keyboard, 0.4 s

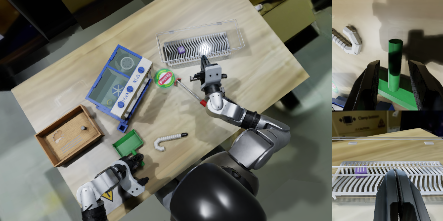R 122 750 296, -18 14 97, 98 -2 18, 0. L -93 811 -38, 40 86 30, -69 50 -52, 31. Camera 835, 0 99 16, 100 0 0

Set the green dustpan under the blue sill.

R> a4 r33 w28 L> z2
